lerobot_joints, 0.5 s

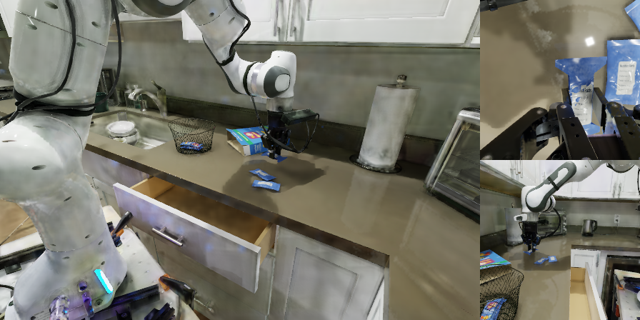R joints -20 23 18 -109 -9 131 -81, 626 -31 66, 0 -1 -100, -100 8 0, 27. Camera -19 -499 430, 63 64 -44, 72 -70 2
{"j1.pos": -19.9, "j2.pos": 23.0, "j3.pos": 18.4, "j4.pos": -109.1, "j5.pos": -9.1, "j6.pos": 130.8, "j7.pos": -80.8, "grip.pos": 30}

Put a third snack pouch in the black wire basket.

{"j1.pos": -20.8, "j2.pos": 22.5, "j3.pos": 19.1, "j4.pos": -108.7, "j5.pos": -8.1, "j6.pos": 129.4, "j7.pos": -82.2, "grip.pos": 0}
